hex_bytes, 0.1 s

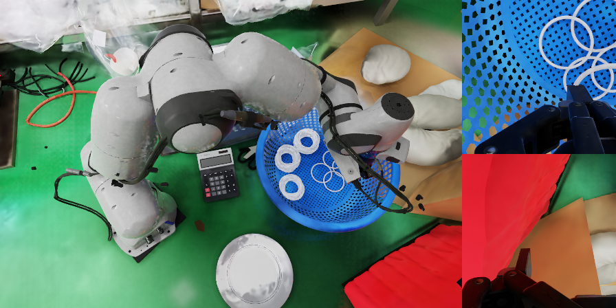R 465 564 -51, 35 88 32, -71 3 70, 89. L 377 834 291, 11 99 -4, -32 8 95, 3. Camera 963, 0 93 38, 100 0 0

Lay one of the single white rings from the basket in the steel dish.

80080080080080080000085D7F47CC800800800FF0
